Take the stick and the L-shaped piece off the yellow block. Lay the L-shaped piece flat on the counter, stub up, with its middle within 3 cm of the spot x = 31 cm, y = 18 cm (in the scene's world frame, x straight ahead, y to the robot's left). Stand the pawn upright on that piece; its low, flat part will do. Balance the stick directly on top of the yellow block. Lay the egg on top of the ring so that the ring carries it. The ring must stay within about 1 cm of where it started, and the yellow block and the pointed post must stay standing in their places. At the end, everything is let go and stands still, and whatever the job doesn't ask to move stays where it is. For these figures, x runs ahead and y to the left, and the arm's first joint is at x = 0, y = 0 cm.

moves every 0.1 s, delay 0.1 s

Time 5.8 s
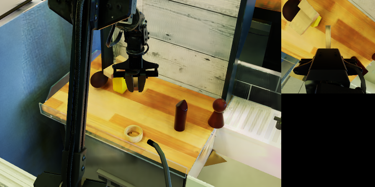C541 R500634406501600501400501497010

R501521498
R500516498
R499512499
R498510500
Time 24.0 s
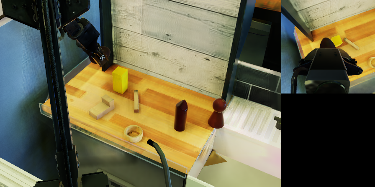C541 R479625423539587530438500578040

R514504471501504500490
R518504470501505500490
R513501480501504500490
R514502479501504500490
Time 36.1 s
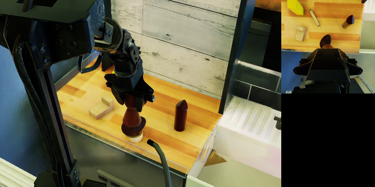C541 R498620380512596524412499547030

R460501512498496500490
R461500519499494499490
R465501524499494499490
R474501520499495499490
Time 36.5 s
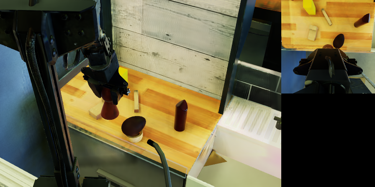C541 R486620386512596525411499547030

R482503523499497499490
R487504530
R492505528
R494513519
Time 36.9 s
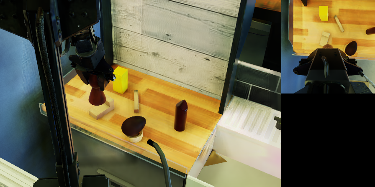C541 R480620397511596526410498544030

R496516515499499499490
R496516514
R497512512
R498510507
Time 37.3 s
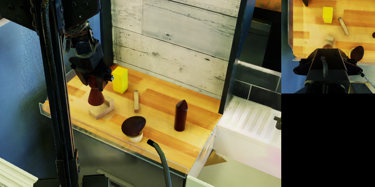C541 R479626401511597524410499544030

R499509503
R500508502
R500508500
R500507500
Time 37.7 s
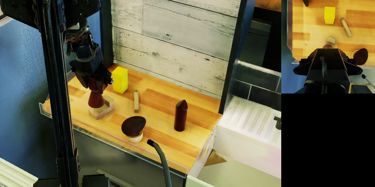C541 R478629403511596525410499544030

R500507500
R500507499
R500504500
hold
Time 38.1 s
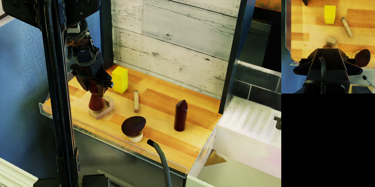C541 R478631403511596525410499544030

hold
hold
R500502501
R499505500
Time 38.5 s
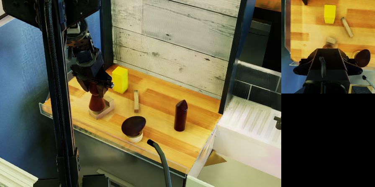C541 R478632403511596525410499544030

R499505500
R500505499499499499490
R500503500
hold
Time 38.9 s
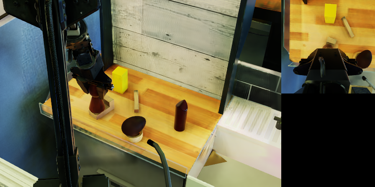C541 R478633403512596525410500543030

R500500500500499500515
R500500500500499500515
R500500500500500500511
hold
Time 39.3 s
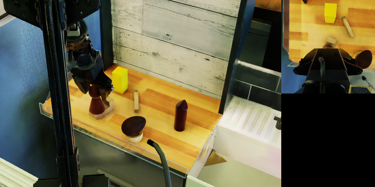C541 R478634403512596525410500543043

hold
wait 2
R499488500
R498477501500500501500
R502466501499499502500
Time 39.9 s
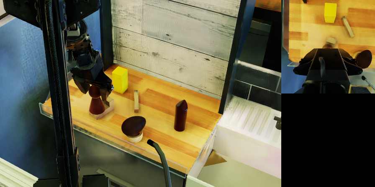C541 R478633403512596524409501542044

R507457504499498502500
R518469509497495502484
R526484512496492502484
R536501512494494502490
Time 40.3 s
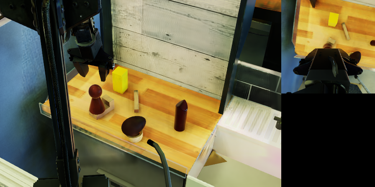C541 R480620405508597522405501531034

R540511513493494502500
R537516510493496502500
R532522508492495502500
R529527507492493502500
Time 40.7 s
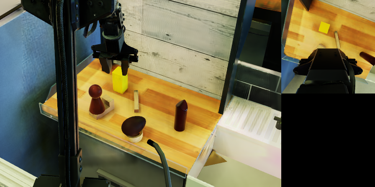C541 R491623410505599515402502517028

R522524505493496502500
R516525501494497502500
R511524501495495502500
R508524501495495502500
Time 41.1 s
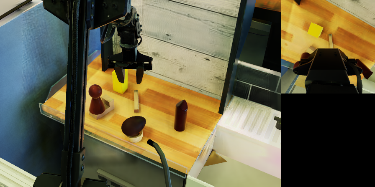C541 R498632412503600508400502507028

R507520501495497502500
R506515501497498502500
R504512500498499501500
R504510500498500501500
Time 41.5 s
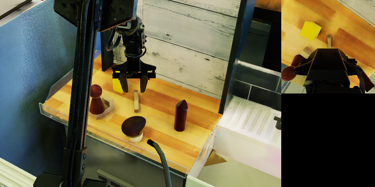C541 R500639412501600503400501500028

R503509501499499501500
R503507502
R503507501499499501500
R503507502
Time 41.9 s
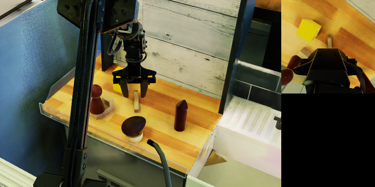C541 R500642412501600501400501497028

R502505501
R502502501
R502500501
R502500502
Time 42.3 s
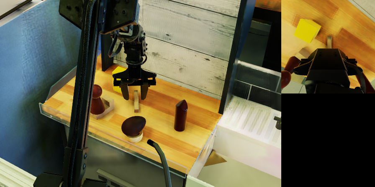C541 R500644412500600500400500496028

R502500502
R502500501
R503499501
R502500500
hold
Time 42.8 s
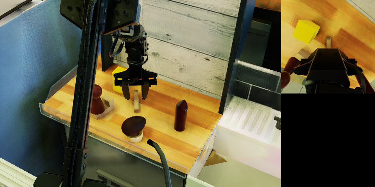C541 R500644413500600500400500497028

hold
hold
R500506500
R500511501
R500512500
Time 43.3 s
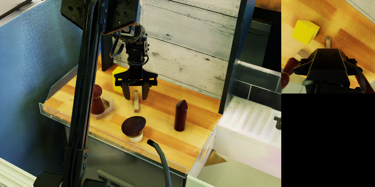C541 R500645413500600500400500498028

R500510500
R500505500
R500502500
R500501500500499500494
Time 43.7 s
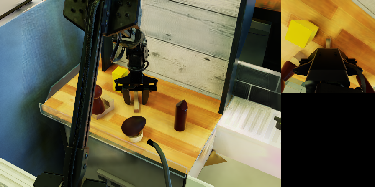C541 R500648412500600500400500498028

R500500501501499500494
R500501501501500500494
hold
R500501499499500500478
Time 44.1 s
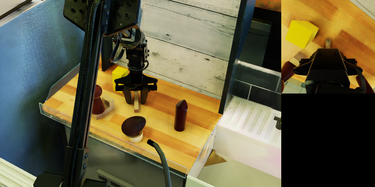C541 R500648413500600501400500497021

R500501499500500500479
R500501499500500500491
R500500500500500499491
R500499500500500499491
R500490498499500500491
R499481497
R499466499
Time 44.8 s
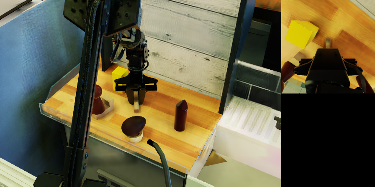C541 R500648413500600501400500497010

R499450503
R494448508501499499491
R489452512502499497491
R484470515
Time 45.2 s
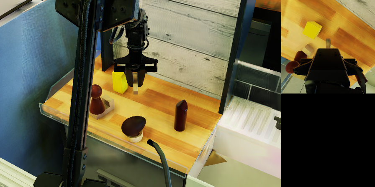C541 R500632413499600499400499499010

R481486518500498499491
R479499517498497499491
R482506514
R484509510
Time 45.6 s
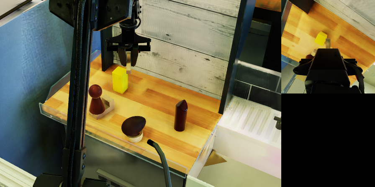C541 R496626421500600502400500499010

R487507508
R489506506
R493503503
R495504501
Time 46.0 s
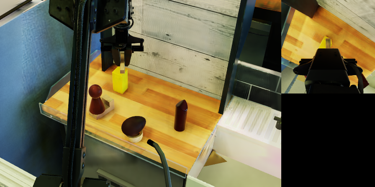C541 R492628424499600501400499498010

R496505502500500499491
R496506502
R495507503
R495506503
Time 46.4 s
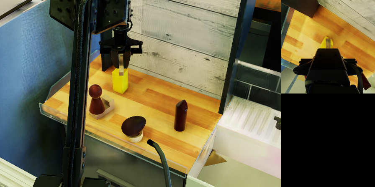C541 R492630425499600500400499499010

R496504502
R497501501
R497499501
R497499501
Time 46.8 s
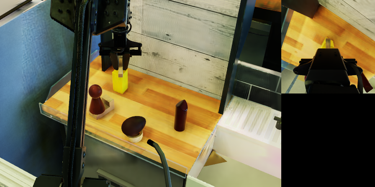C541 R491632425499600499400499498010

R497499501
R497499501
R498499501
hold
hold
